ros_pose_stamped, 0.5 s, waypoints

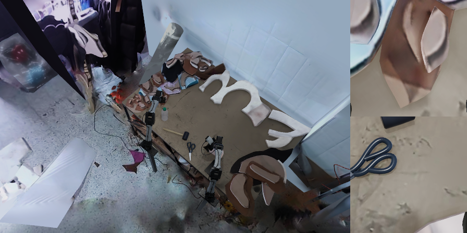R 369 -85 197, 2 65 -76, 100 -4 -1, 98. L 484 658 119, 44 25 -86, 54 -84 3, 97. Camera -509 -392 2525, 35 29 -89, 64 -77 0
right_pose: {position: {x: 0.3691, y: -0.0854, z: 0.1971}, orientation: {x: -0.676, y: -0.649, z: -0.250, w: 0.244}}
right_gripper: {position: 0.0975}
left_pose: {position: {x: 0.4845, y: 0.6582, z: 0.1189}, orientation: {x: -0.925, y: -0.273, z: -0.257, w: 0.061}}
left_gripper: {position: 0.0972}

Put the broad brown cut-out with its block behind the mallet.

right_pose: {position: {x: 0.3692, y: -0.0853, z: 0.1968}, orientation: {x: -0.677, y: -0.649, z: -0.249, w: 0.244}}
right_gripper: {position: 0.0982}
left_pose: {position: {x: 0.4817, y: 0.6502, z: 0.0983}, orientation: {x: -0.934, y: -0.280, z: -0.212, w: 0.056}}
left_gripper: {position: 0.0982}
